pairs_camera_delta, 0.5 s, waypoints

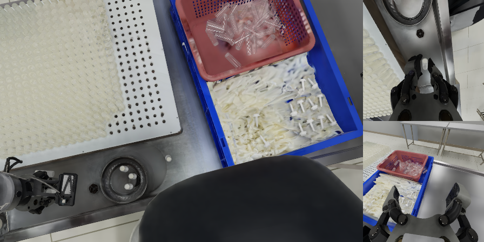R 428 -137 721, -54 -74 39, 83 -56 9, 121. L -306 176 836, 32 19 93, -6 98 -18, 13. Camera 936, 0 -18 -98

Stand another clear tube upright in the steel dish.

L: position x=+111 y=-26 z=+4 rotation rx=+12.5 ry=+38.6 rz=-40.6 grip=-13
